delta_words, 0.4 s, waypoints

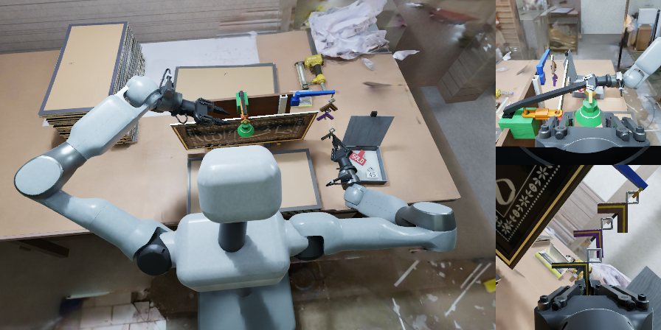R 376 1072 720, -14 7 99, 71 -69 15, 9. L -83 795 613, 86 50 8, 9 0 -100, 41. Camera 1215, -1 88 47, 100 1 0

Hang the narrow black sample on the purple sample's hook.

R left 13 up 3 away 13 tipaway 6 close 9 L left 6 up 2 away 1 tipaway 0 open 1
